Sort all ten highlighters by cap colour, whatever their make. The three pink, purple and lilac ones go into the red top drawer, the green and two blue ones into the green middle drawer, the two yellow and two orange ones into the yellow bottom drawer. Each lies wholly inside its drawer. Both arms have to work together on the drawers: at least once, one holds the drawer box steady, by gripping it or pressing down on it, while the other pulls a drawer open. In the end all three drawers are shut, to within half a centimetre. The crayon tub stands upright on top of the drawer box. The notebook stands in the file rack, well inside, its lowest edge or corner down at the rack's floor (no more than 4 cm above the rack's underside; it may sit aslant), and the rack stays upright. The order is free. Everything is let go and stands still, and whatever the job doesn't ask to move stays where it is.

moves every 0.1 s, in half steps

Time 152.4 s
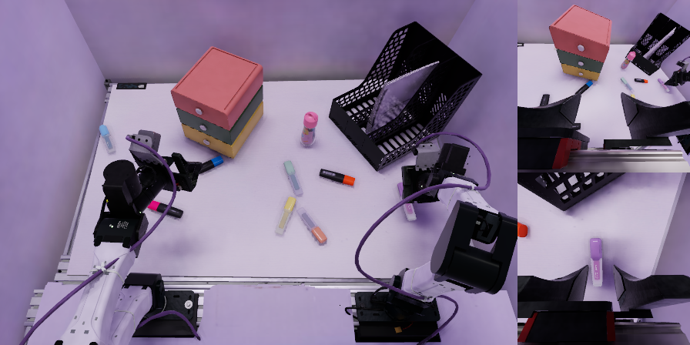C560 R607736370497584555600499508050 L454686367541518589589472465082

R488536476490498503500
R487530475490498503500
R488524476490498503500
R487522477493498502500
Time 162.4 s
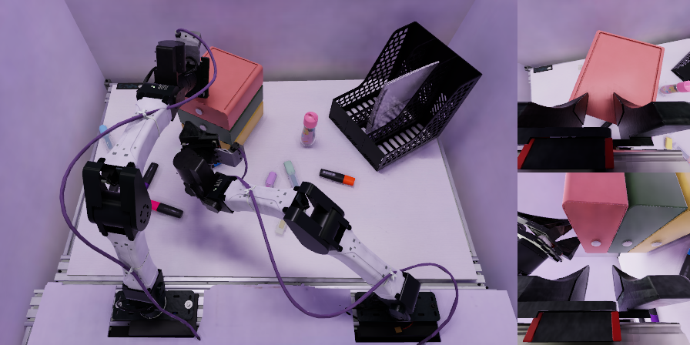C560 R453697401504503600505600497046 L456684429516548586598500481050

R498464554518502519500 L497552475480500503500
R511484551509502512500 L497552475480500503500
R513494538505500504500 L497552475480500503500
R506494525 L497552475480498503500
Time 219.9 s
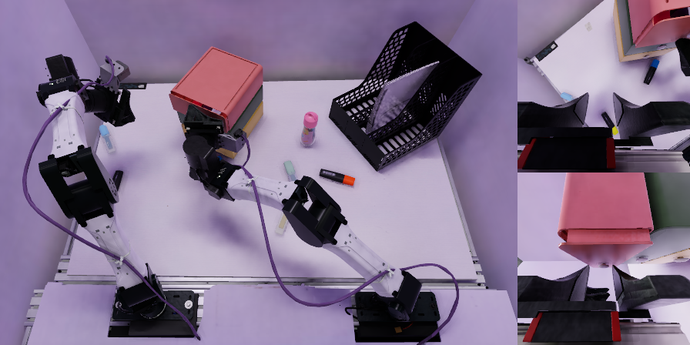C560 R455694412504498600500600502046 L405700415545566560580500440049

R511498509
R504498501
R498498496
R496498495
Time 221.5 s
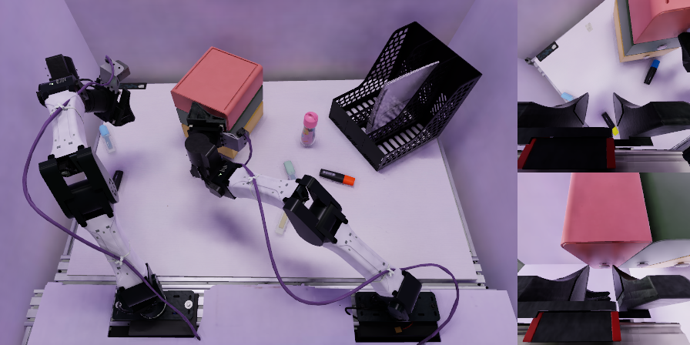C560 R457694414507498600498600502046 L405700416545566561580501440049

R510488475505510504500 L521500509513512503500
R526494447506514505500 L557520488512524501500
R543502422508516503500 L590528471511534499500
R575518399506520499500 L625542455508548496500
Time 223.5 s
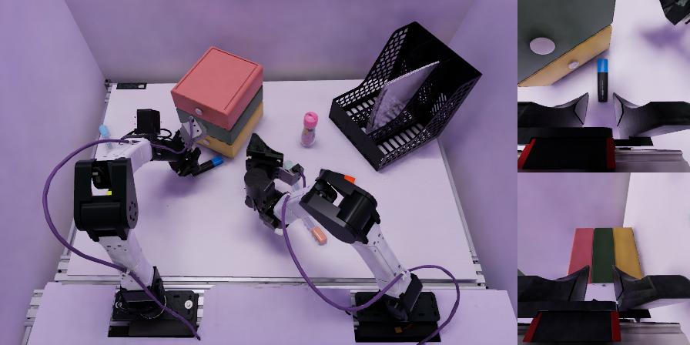C560 R498712401521499598499600502046 L451732394565566538551500414049

R500480497
R501494498
R501506498
R501508498
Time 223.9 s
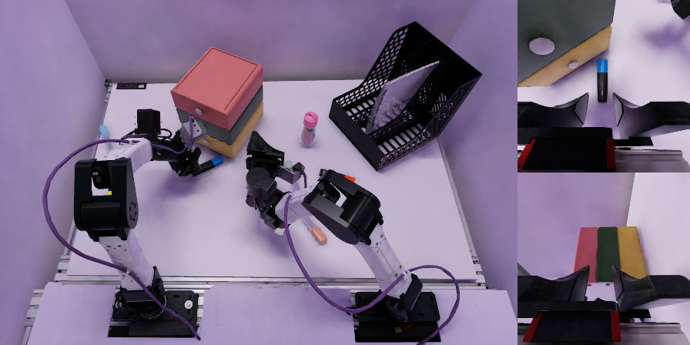C560 R498710401520497598499600503046 L451732394565566538551500414049

R500506500
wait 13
L500510510502496501500
L501520521505492504500
L506532522506494502500
L507544521503494502500
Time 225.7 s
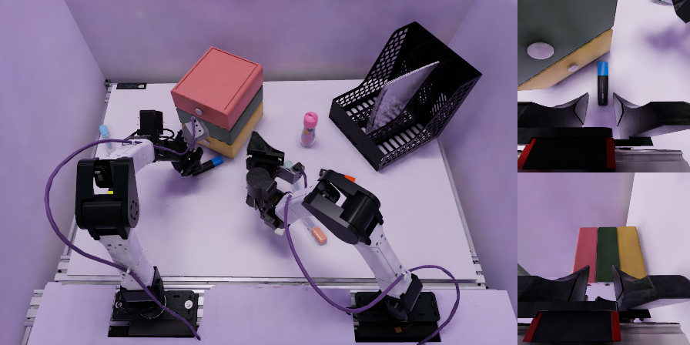C560 R498710401520498598499600503046 L453734395565565539551500414049

L503544515503496502500
L502538514505498504500
L501530506502500504500
L500524500499502504500
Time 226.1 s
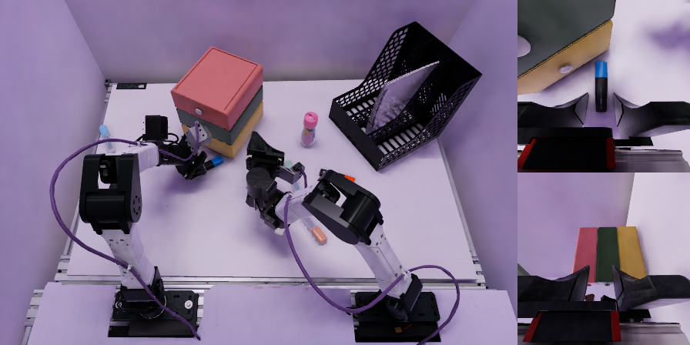C560 R498710401520498598499600503046 L454739395566565538551500414049

L498518499
L496514499
L494512501
L494510501
L494510501
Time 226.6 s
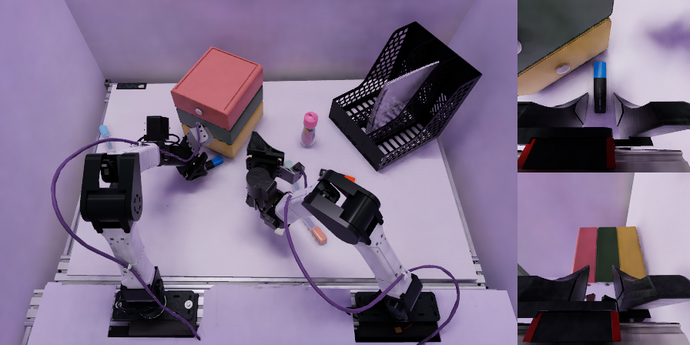C560 R498710401520498598499600503046 L455740395566565538550499414049

L494510501
L494508501
L494506501
L496502502
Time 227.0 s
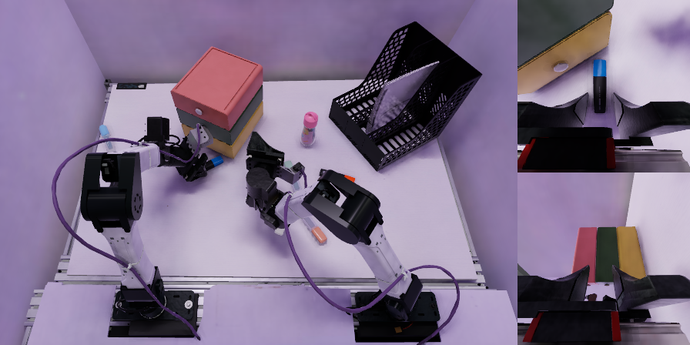C560 R498711401520498598499600502046 L454741395565566537551499414049

L498500503
L499498504
hold
hold
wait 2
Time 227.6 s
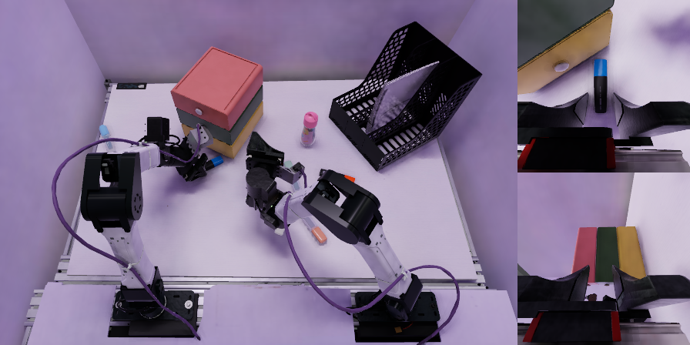C560 R498711401520498598499600503046 L454741395565566538551500414049

L500500500500500500460
L500498500500500500460
L499498502500500500461
L500498500500500500475
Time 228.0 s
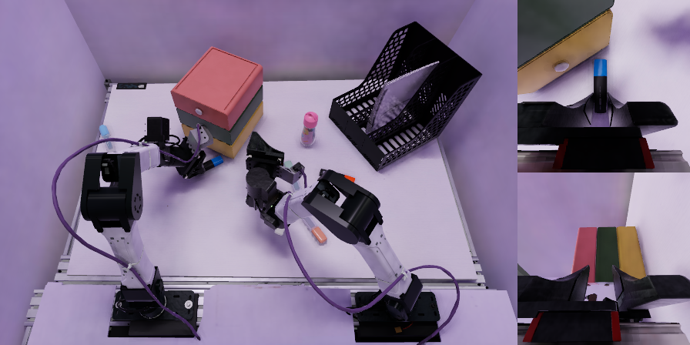C560 R498711401520498598499600503046 L454741395565566538551500414026

L500498500501500498475
L500498500500500500475
L500500500
hold
L503502492498502499490
L504504485496506499490
L502490478494508498490
L498478473492508497490
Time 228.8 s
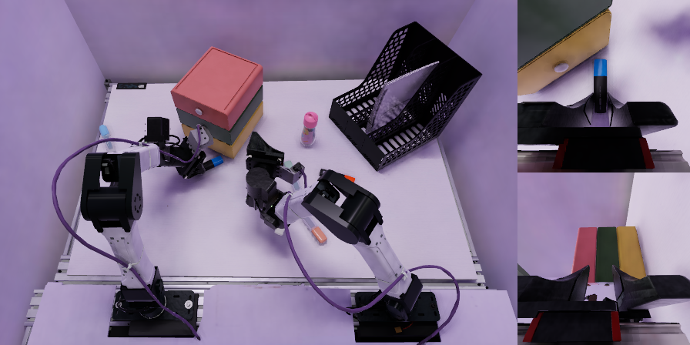C560 R498711401520498598499600503046 L454741395565566537549501413026

L467454474489504494490
L437430477489498494490
L380426508486474495490
L345424540487456497490
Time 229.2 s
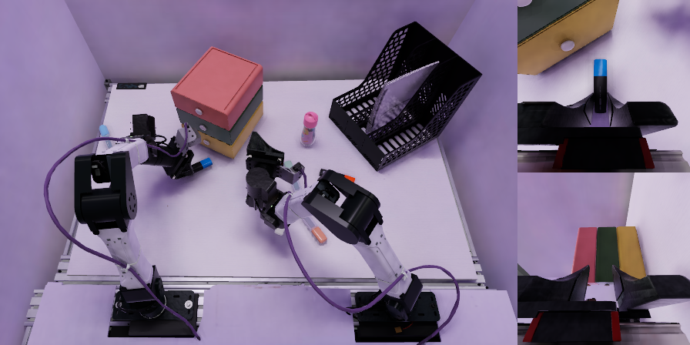C560 R498711401520498598499600503046 L442737394563569536554495416026

L334422581501444498490
L335432605510440503490
L361460585504444501490
L381476565497450500490
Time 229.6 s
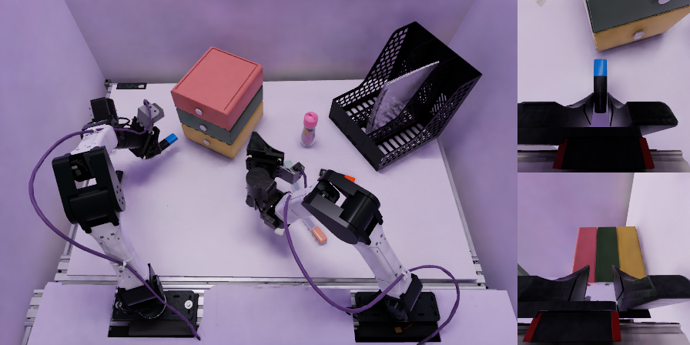C560 R498711401520498598499600503046 L419729407549568554574499433026

L408476550497466498490
L426472544500482497490
L445470538504490498490
L457472533507494498490
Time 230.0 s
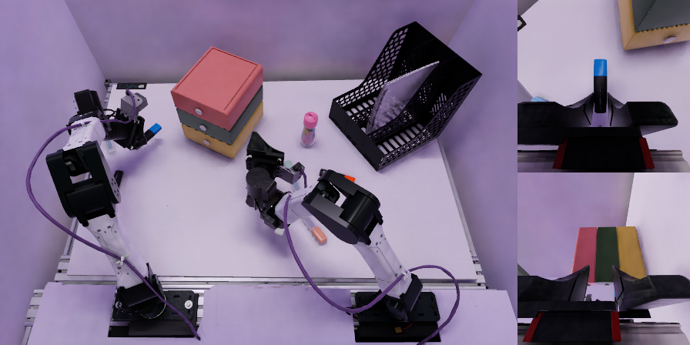C560 R498711401520498598499600503046 L408728414543568559581500441026

L475476519505496496490
L485478513
L491478508
L494480508
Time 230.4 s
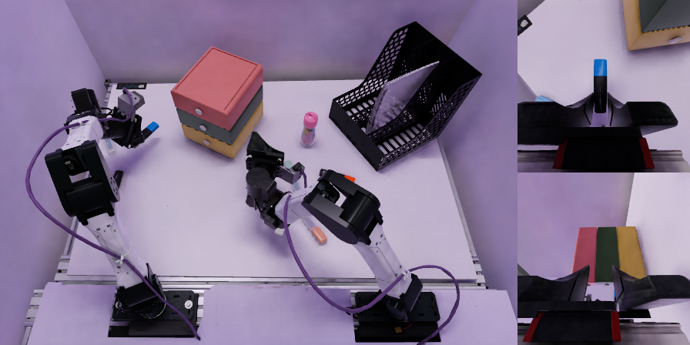C560 R498711401520498598499600503046 L406727415543568560581501442026

L494480508
L494480508
L494480508
L496486505
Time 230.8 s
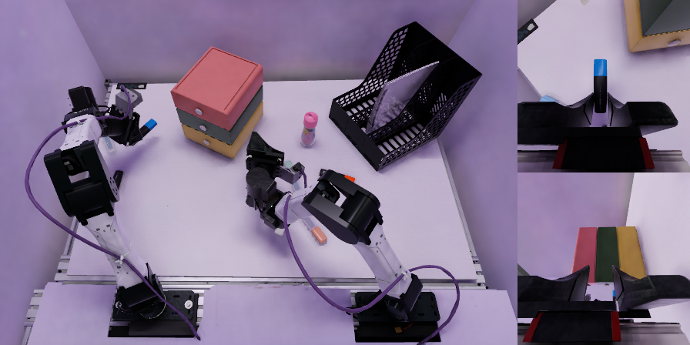C560 R498711401520498598499600503046 L405725416542567561581502442026

L502494501
L504502498
L504504498
L503502500
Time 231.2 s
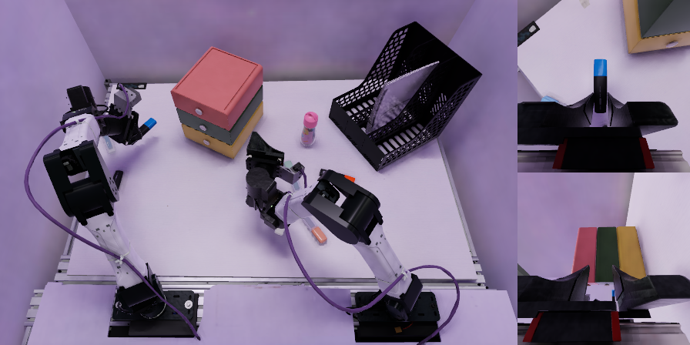C560 R498711401520498598499600503046 L405724416544566561581501442026

L501502498
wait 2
R503498500496504492500
R505496496494508485500
R479480484492508484500
R458462473494508485500
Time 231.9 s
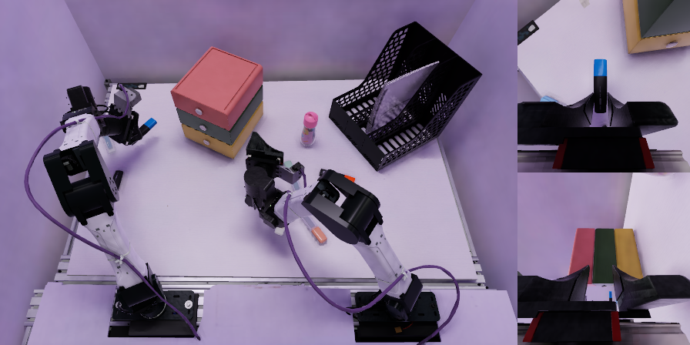C560 R497711401522499597503600500046 L405725416544566561581500442026

R422464460497506485500
R396476448497504480500
R368504461498494486500
R353542480497486490500
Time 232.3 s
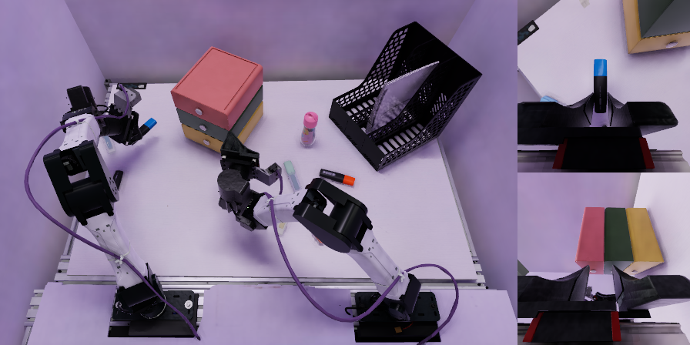C560 R479704396520497598502600503046 L405725416544566561581500442026

R371560507495480494500
R392556522494478498500
R421538530496480502500
R436520531498480506500
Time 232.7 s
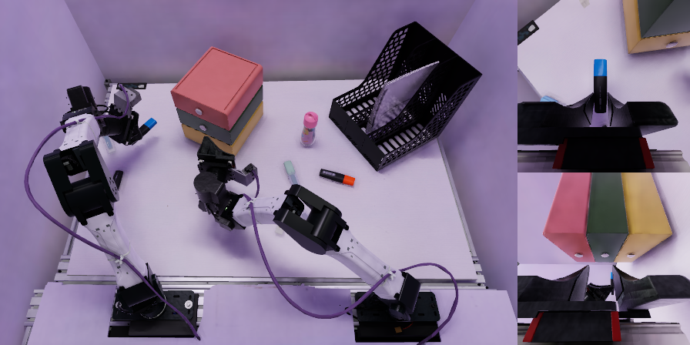C560 R464712398514498599502600502046 L405725416544566561581500442026

R453516532498484506500
R462518529496486502500
R473518535497490498500
R481518538498492496500
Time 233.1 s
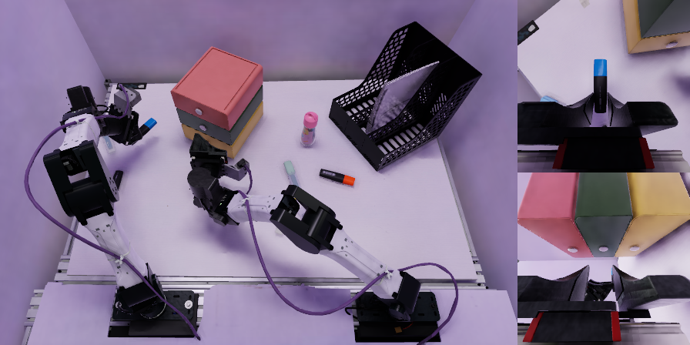C560 R457713402507499600499600501046 L405725416544566561581500442026

R485518539498494496500
R487518540498494493500
R492516539498494493500
R497512543498496493500
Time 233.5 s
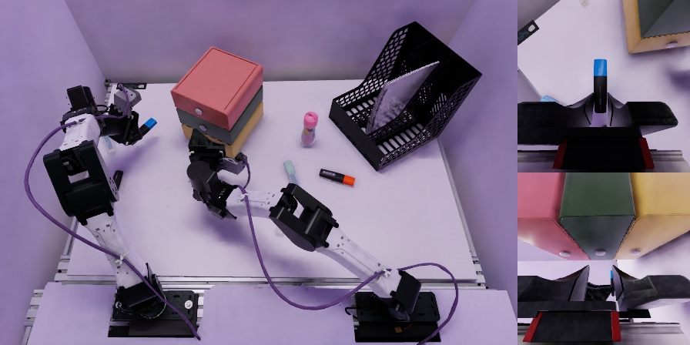C560 R455715408505499600499600501046 L405725416544566561581500442026

R511504539500500497500
R519496535502504501500
R516496522
R509496512
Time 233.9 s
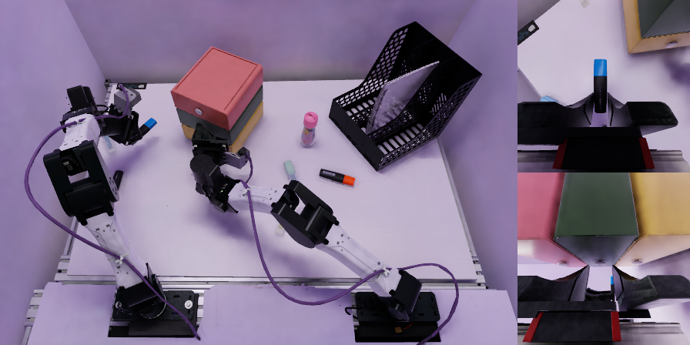C560 R457715412507499600499600501046 L405725416544566561581500442026

R501498506
hold
hold
hold
